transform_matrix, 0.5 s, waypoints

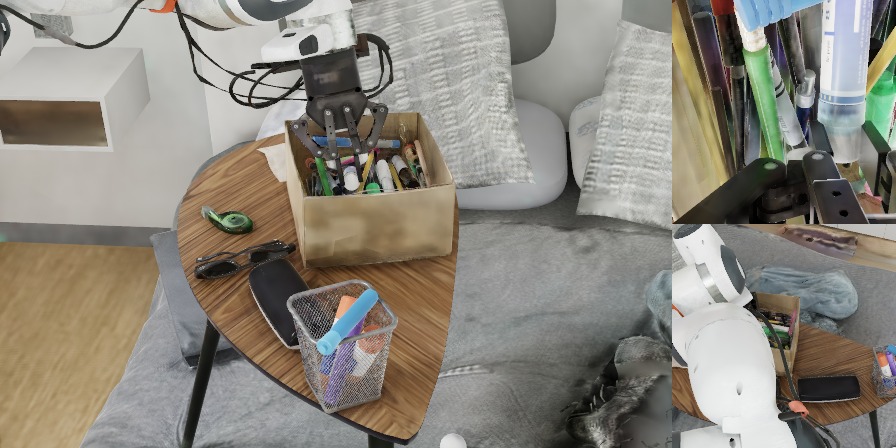R 723 233 79, 17 -30 -94, 99 4 17, 21. Camera 656 -1123 820, 3 86 -52, 100 -4 -1
matrix: 0.016 0.986 0.169 0.723 0.953 0.036 -0.300 0.233 -0.302 0.165 -0.939 0.079; gripper: 0.021

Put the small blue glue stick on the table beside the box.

matrix: 0.022 0.986 0.165 0.711 0.953 0.029 -0.301 0.216 -0.302 0.164 -0.939 0.132; gripper: 0.000
